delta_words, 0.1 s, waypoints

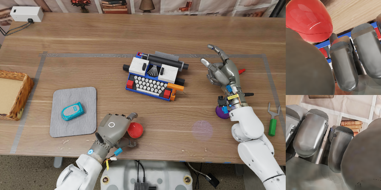R 213 597 440, -89 -7 46, -40 -38 -83, 95, tips -78 -111 229, -76 -226 228, -30 -138 134, -6 -138 134, 8 -149 123. L -47 745 215, 21 96 20, -2 -20 98, 81, tips -77 120 222, -80 219 221, -35 150 122, -17 156 123, 5 158 114. Camera 778, -1 90 44, 100 1 0

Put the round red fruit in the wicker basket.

L down 1 tipright 1 close 16t504508501i505490502
